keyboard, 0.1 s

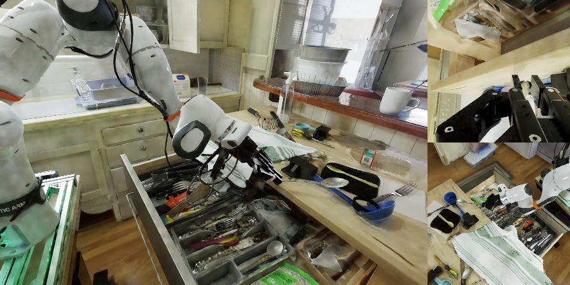R 205 374 512, 78 60 -20, 25 0 97, 19. Camera 417, 2 45 89, 100 -4 0

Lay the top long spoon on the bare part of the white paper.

> x18
